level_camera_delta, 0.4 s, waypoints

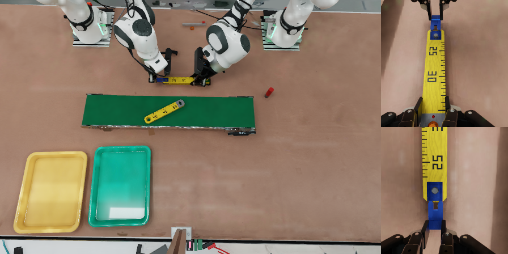R -168 1007 590, 0 100 -1, -2 -1 -100, 21. L 22 1019 589, -58 81 0, 1 1 100, 35. Camera 1036, 1 95 32, 100 -1 0

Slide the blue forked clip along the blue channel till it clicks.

R500500502500500500479 L500508499500500499466
